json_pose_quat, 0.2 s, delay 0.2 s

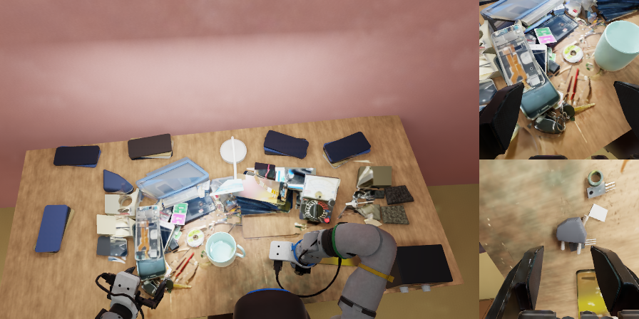R 197 -120 43, -1 3 -100, 97 -23 -2, 43. L 164 269 176, 75 -33 -57, -39 -92 3, 82. Camera 35 49 1030, 45 -2 -89, -6 -100 -1
{"right": {"position": [0.197, -0.120, 0.043], "rotation": [0.014, -0.784, -0.621, -0.005], "gripper": 0.043}, "left": {"position": [0.164, 0.269, 0.176], "rotation": [0.105, 0.871, -0.168, 0.450], "gripper": 0.082}}

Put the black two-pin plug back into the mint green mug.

{"right": {"position": [0.201, -0.120, 0.024], "rotation": [0.009, -0.784, -0.621, -0.011], "gripper": 0.045}}
